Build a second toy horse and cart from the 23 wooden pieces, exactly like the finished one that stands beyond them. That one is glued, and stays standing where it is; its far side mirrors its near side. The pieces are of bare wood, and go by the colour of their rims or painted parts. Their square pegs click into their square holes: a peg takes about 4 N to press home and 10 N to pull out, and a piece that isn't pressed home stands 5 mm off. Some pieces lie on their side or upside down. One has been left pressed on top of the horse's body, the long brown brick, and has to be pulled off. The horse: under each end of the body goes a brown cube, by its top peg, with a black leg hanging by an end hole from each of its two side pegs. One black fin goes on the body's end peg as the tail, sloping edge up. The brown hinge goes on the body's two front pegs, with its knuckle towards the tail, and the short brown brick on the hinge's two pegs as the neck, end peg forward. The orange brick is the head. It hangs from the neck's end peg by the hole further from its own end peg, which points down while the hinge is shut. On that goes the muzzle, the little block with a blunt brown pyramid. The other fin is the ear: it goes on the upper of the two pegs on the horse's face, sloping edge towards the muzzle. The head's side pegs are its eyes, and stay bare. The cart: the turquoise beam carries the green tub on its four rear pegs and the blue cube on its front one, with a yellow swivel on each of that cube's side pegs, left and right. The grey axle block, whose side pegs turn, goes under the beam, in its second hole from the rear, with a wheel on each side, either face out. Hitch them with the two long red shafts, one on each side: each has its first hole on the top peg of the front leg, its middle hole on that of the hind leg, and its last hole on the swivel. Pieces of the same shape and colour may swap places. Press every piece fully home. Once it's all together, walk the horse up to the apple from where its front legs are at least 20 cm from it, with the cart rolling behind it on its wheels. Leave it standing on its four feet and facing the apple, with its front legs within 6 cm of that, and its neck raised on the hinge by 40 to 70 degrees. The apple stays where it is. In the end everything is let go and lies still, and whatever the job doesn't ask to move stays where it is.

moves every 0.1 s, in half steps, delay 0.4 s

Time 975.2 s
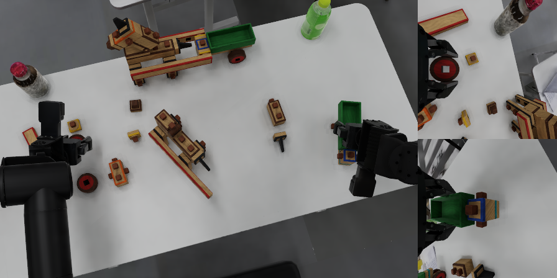C574 R593745327504587550400500509052e638638257 L417750320507587550600497491051e436683218

R434456493493496525490 L553456495502524492490
R438464492494496523490 L547462496502520492490
R438466490494496523490 L546458499504520493490
R435466489493498525490 L549456496504522493490
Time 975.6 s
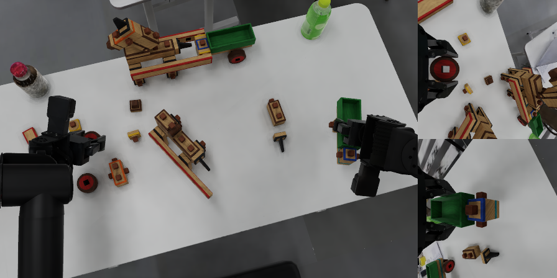C574 R587735326497588548401492509052e640635255 L430739319523584549596489472051e432682216

R438468490494498523490 L546458498504520493490
R438468490494496523490 L546458499502520492490
R433468489493496525490e498508501 L550456499502522492490
R435468489494496523490e497510503 L546456499504520493490
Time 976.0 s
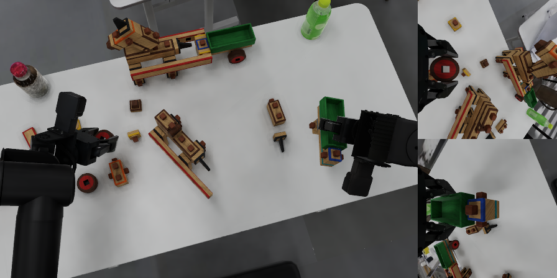C574 R574728324481588542404475508052e641634254 L440732318536582545589484458051e429680215

R436474483492496525490 L546458498504520493490
R432472482492496525490 L548458498503522490490
R438472486494496523490 L546458499504520493490
R435470487494496523490 L544458499504518493490
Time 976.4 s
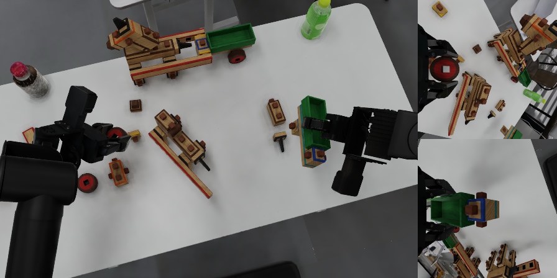C574 R560721321463585537410457509052e640634255 L451723317549578539580479444051e427677216

R434470485492498525490 L550456497503522490490
R436472485494498523490 L546458498502520492490
R438472486494496523490 L546458498504520493490
R434470485492496525490 L552456497504522491490
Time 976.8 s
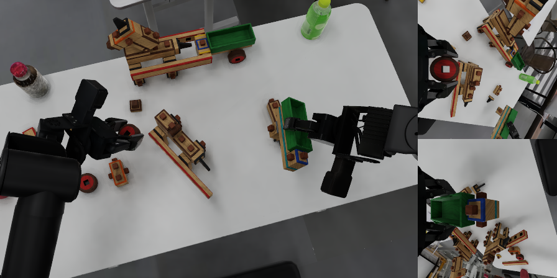C574 R549716318450580532417444510052e639635256 L460716316557575534571475434051e426675218

R437472488492496523490 L550458499503520490490
R438472486494496523490 L548458498502520492490
R434470485493498525490e484522512 L549456496504522493490
R438472486492498523490e484524512 L548458498504520491490
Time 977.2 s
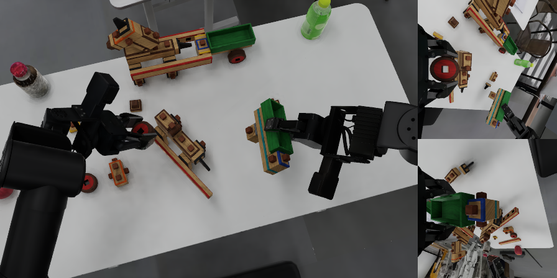C574 R534709315434571527430430512052e637636259 L471707314568569524557472423051e426672221

R438474484492496525490 L546462498503518490490
R439474486492496525490 L544464497502518492490
R445476488493498521490 L540466498502518494490
R461482492496498514490 L527476499501512496490
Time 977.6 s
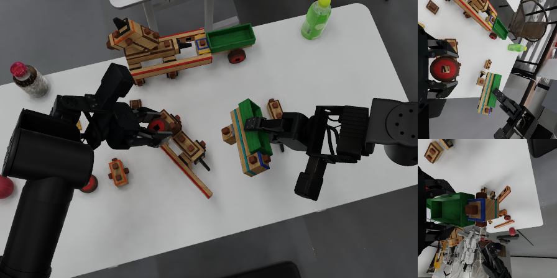C574 R522703312423560522442420515052e633638262 L480698313575565515543470415051e427670225

R475488493497498510490 L525484498501510496490
R480490497498500508490 L528486497502510494490
R483492495498500506490 L528486497501510496490
R485490496498498506490 L521488497501508496490
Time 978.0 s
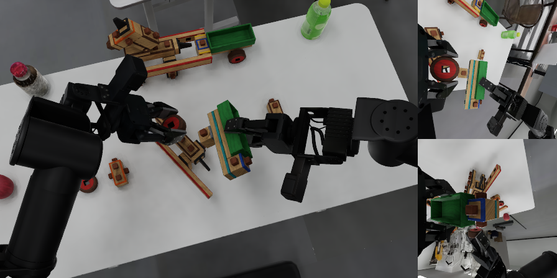C574 R511699310415549518454413518052e630641264 L488693312579561507532469410052e430668229

R488492497 L515498500
R496496501 L509508498
L509514496
R498498499 L509514496
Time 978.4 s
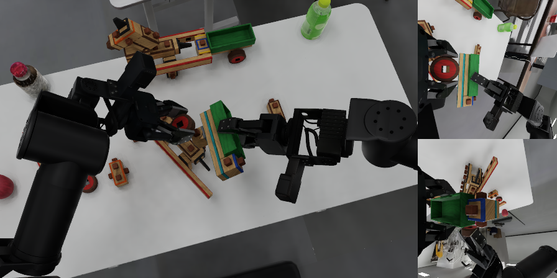C574 R508698309413546517457412519052e629642265 L492690312581558502525468408052e431668231

L511514497
R498496499 L507508498
L505504497
hold
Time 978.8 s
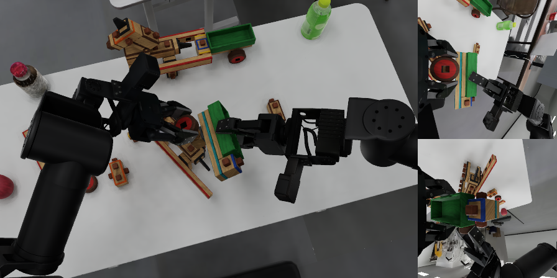C574 R508698309413546517458411519052e628642266 L493692311581558502525468408052e432668231

hold
hold
hold
hold
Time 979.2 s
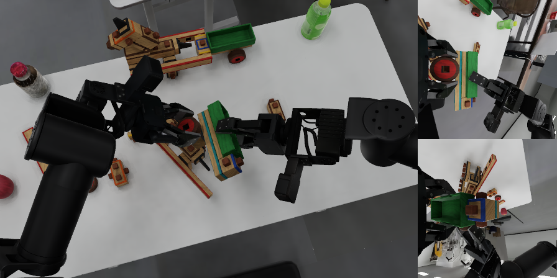C574 R508697309412545517458411519052e628642266 L494693311581558502524468408052e432669230

hold
R498496499
R496492499
R498494499
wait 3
R499498502
R499496502502498501490
R498496501
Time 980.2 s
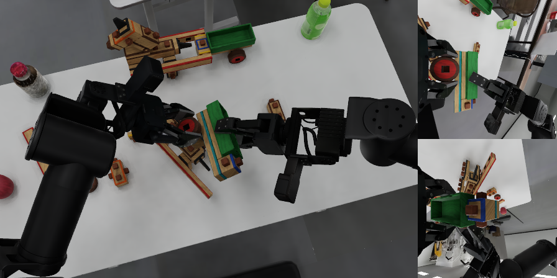C574 R507696309412545517458411519052e628642266 L494693311581558502524468408052e432669230

R497496503
R497496503
R499496504
R497492503
R495486505
R493482504
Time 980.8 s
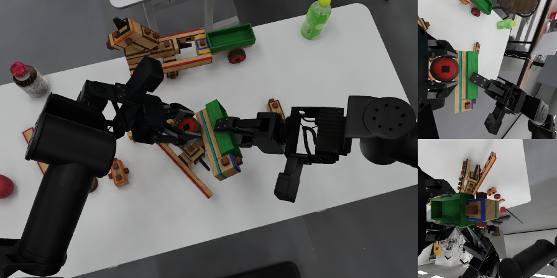C574 R507695309412544516458411518052e628642266 L494693311581558502524468408052e432669230

R490478506503500503490
R488474505508500502490
R489474503510502501490
R493482504502498507490
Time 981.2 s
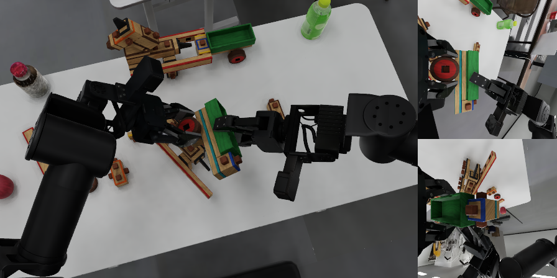C574 R507695309412545516457411518052e628641266 L494693311581558502524469408052e432669230

R494486507497494512490
R492486506497498505490
R493482502496504499490 L501504498
R496488501 L502504499
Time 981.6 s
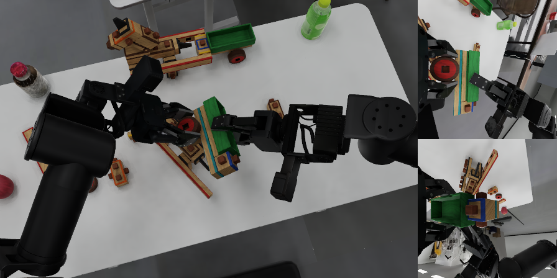C574 R506693310412545517457411516052e628641266 L494693311582558502524469408052e432669230

R498496499
R500500500
R502504499
R502508499502500501490
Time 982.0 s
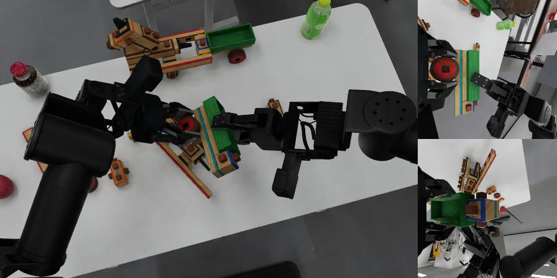C574 R506693310413546516457412519052e627641267 L494693311581558502524469408052e432669230

R504510499
R502506501
R502504501 L498496501
R502504501 L498496501
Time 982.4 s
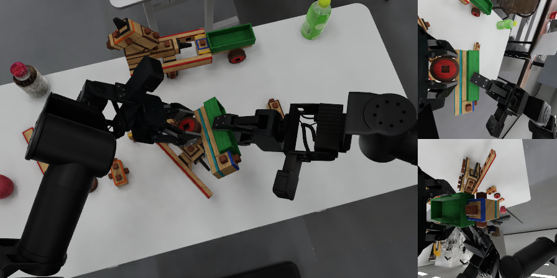C574 R506694310412545516458411518052e628641266 L495693311581558502524468408052e432669230

R502504501 L499496502
R502504501 L499496502
R502504501
R502504501
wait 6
R500502500 L500500500500500500519
R500500500 L502500501500500500519
L482488499500500500516
R496490501 L461480498499500502505
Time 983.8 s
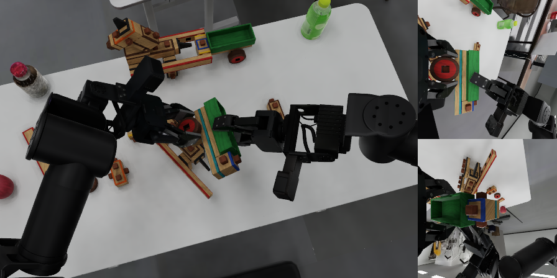C574 R506694309412544516458411518052e628641266 L495694311581558501524468408052e432669230

R498494506503504503490 L439490505501488502481
R504496509505506505490 L432506509503478503480
R510506509507512506490 L434536508503472505486
R515514514509518506490 L440552509505468505500
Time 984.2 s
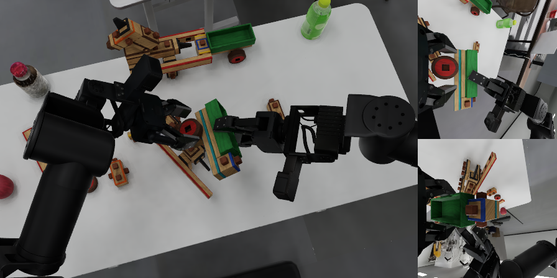C574 R507695309413546516457412518052e628642266 L493691311582558501523468408069e431669230

R509510504505510505490 L462542503501478504500
R509510504505510505490 L463544501499478504500
R513510514509516506490 L452550508505470505500
R509510504505510503490 L463544501501478502500
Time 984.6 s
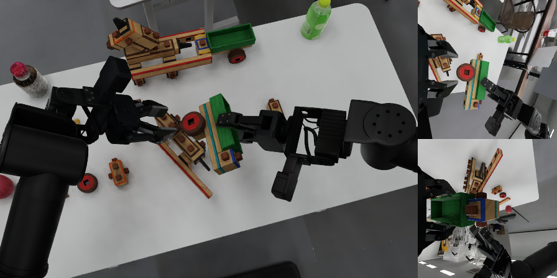C574 R509696313413542525461410517052e629642265 L480692314579559516538473412050e426669225

R507510504505510503490 L463544499499478502500
R511508515509516506490 L452550508503470505500
R509510506505510505490 L465542501501478502500
R509510504505510505490 L465544499501478502500
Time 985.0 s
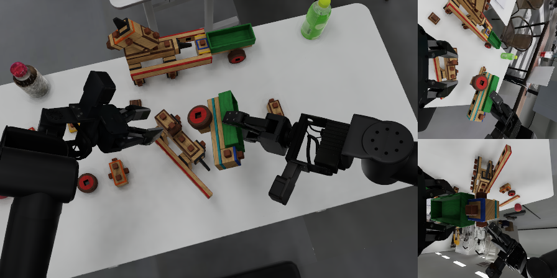C574 R512700315415539536465408516052e631645263 L472700315573561531554477419050e425675217

R513510514509516506490 L452550508503470505500
R507510506505512505490 L465544501499480504500
R505512503505510505490 L467542500501480502500
R510510511509514506490 L450550508505470505500
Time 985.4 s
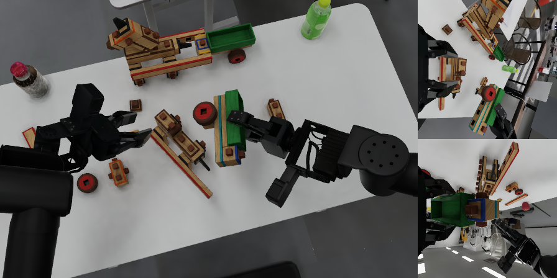C574 R514702318418533547470406515052e632647261 L463707318564561547569481430050e427680211

R507510506505510503490 L465546499501478502500
R503510505505510505490 L467542500501478502500
R509510513509516506490 L453548506503470505500
R505510505505510505490 L467544500499480502500
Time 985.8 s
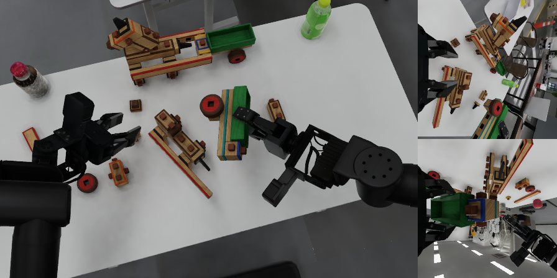C574 R518705321422529556474404513052e631650260 L456713320554561558580485441050e429684207

R505510505507510506490 L465546499501478502500
R511510515511516507490 L449550507505468505500
R506510508505510503490 L468546498499478502500
R504510509505510505490 L468546498499480502500
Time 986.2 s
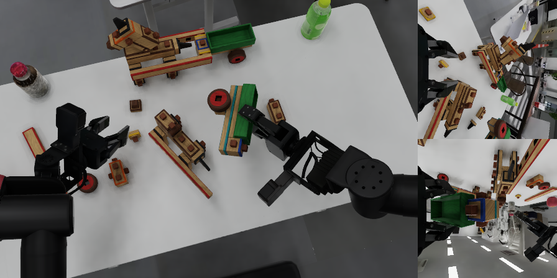C574 R520708323427524564477403511052e630654260 L448721321542560568589488456050e433689202

R512508518509516506490e486534492 L451550506505470505500
R506510510505512503490 L466548497499478502500
R508510508507512506490 L468546498499480502500
R512508516510516509490 L449548505505470505500
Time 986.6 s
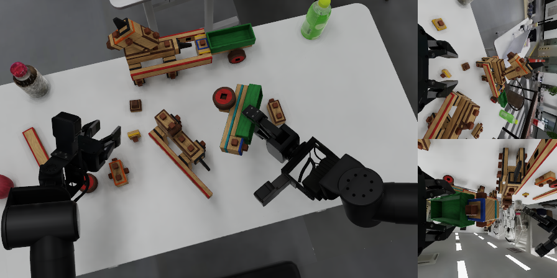C574 R523711325433519572481402508052e628658259 L440727323528559576595491471050e438693200

R508512510505512505490 L468546498501478502500
R506510510505510503490 L468548496499478502500
R510508517509516506490 L449548505503470505500e511504505
R507508512507512506490 L467544500499480502500e499500502
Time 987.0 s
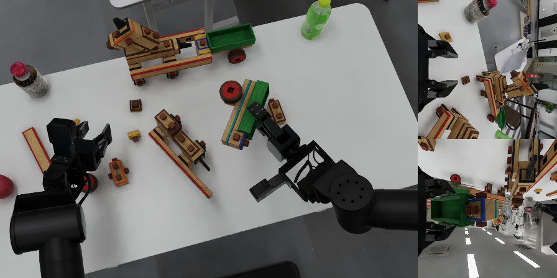C574 R526713328440512579485401504052e626663258 L431734325512556582599495489050e443696199

R504510509505510505490 L471540499499482504500
R509506515507512504490 L464536505503478505500
R507508512507512504490 L468542502501480502500
R502502507505506505490 L478526498499488502500e491496504
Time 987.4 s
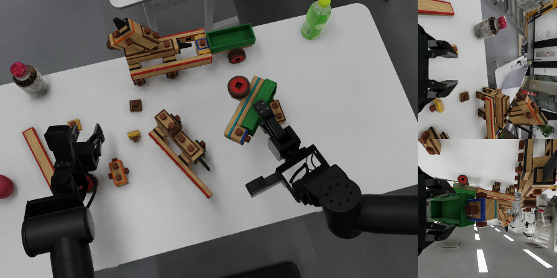C574 R529716331448507585488401501052e622668257 L423742326496554584600496507050e448698199

R500502506503506505490 L484520500499490502500e487494503
R502500509503506503490 L480522499501490504500
R500500506503506503490 L486526498499490502500
R502498507503506503490 L488522499499490502500
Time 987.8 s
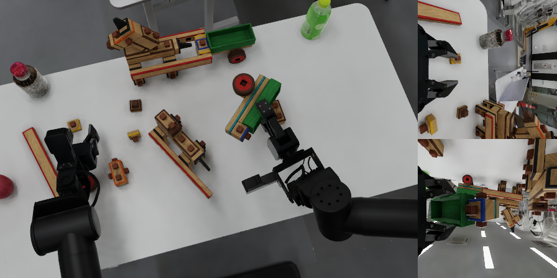C574 R531719333455502589490400498052e619673256 L417748328483552584598497521050e450698202

R500498506503504503490 L485514500499492502500e488494505
R500498506 L488516499499492502500e484492504
R501498504503504503490 L486516496499494504500
R499496504503504503490 L492518498499494502500
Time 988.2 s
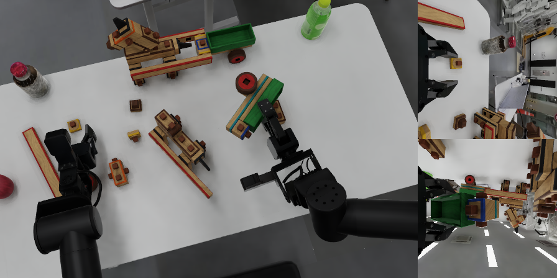C574 R532720334459501591491400497052e617675255 L413751328477551583596499527050e449697203

R497498503 L493514496
R497494503 L497510497
R497492503 L497506495
R495492503 L499506496
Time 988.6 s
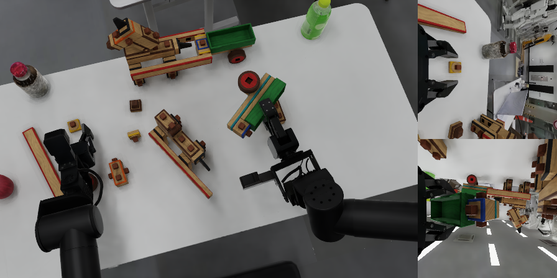C574 R533721335461499592492400495052e616676254 L411753329472550582595499533050e448696205

R495492503 L499506496e490498497
R496494501 L499508496e490498497
R498496501 L499506496
R498496501
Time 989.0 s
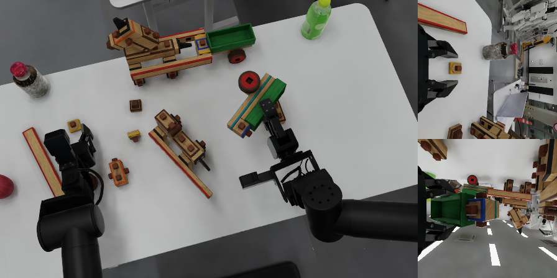C574 R533721335462499593492400495052e616676254 L410754329471549582594499534050e448696206

hold
hold
hold
hold
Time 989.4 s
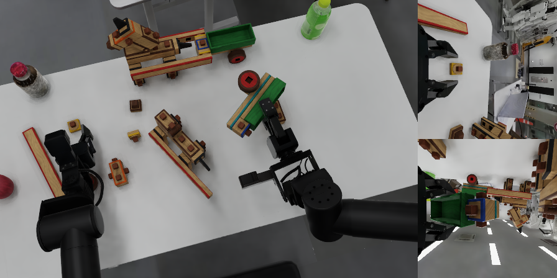C574 R533721335462498592493400495052e616676254 L410754329471550582594500534050e448696205

hold
hold
hold
L495508513
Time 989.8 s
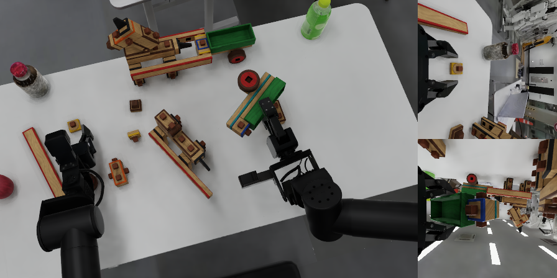C574 R533720335462498592493400495052e615676254 L410754328471550582594500534050e447695206

L490514522
L493510527
L495506526
L497506520
L497504518e489482526
L497504518e489480526
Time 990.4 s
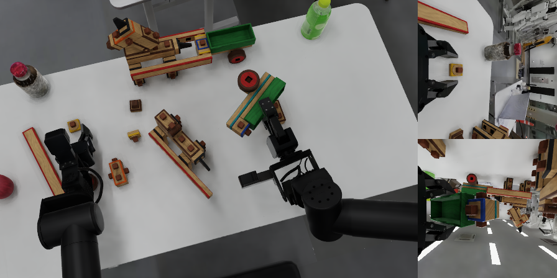C574 R533720335462498592493400495052e615676254 L408757331471550581594500534050e447694210

L494502515
L496502515
L499502512
L502498509500502500460
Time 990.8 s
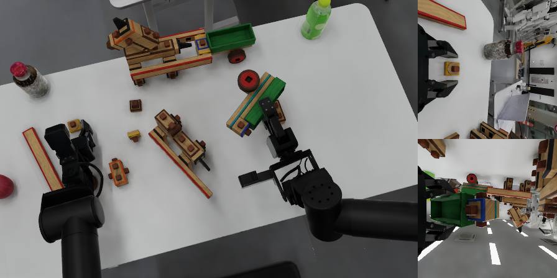C574 R533720335462498592493400495052e615676254 L408759334471550581594500534050e447691216

L502498507500502500460
L501498504500502500462
L501498502500500500470
L503498503500500500470
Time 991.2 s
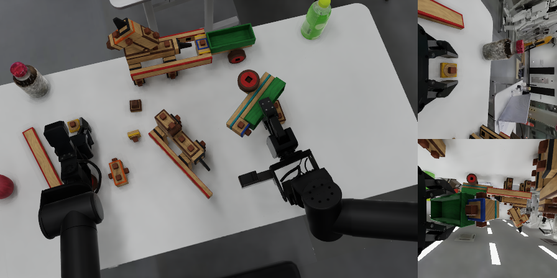C574 R533720335462498592493400495052e615676254 L407760335471550582594500534038e447688220

L501498502500500500470
hold
hold
hold
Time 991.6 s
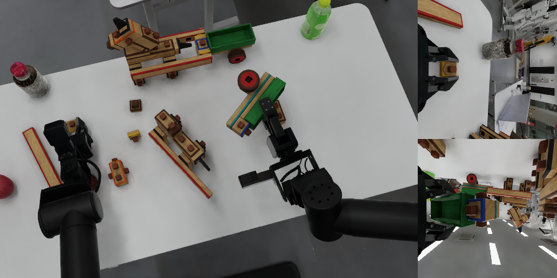C574 R533720335462498592493400495052e615676254 L407760336471550582594500534031e447688220

hold
L500474500
L500450500
L515432498502504501490
L533432492502510499490
L558430490502516499490
L572430486502518501490
L584428487502520501490
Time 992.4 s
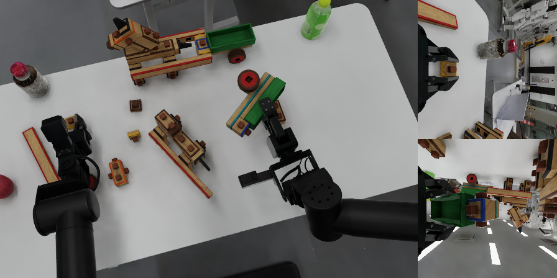C574 R533720335462498592493400495052e615676254 L408753336471550581594500533031e445690215

L586430485502522499490
L586430487502522499490e478498472
L586430487502522501490
L588432488504524501490
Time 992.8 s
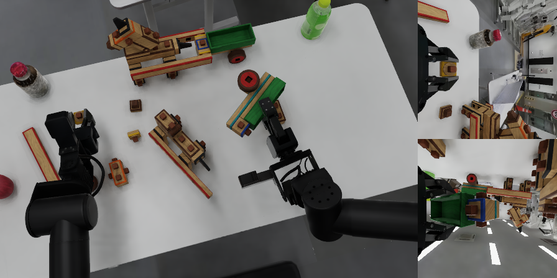C574 R533720335462498592493400495052e615676254 L422737334483550585598499521031e441693205

L590432486504524499490
L593440485502524499490
L597442486502524501490
L585454489502520501490
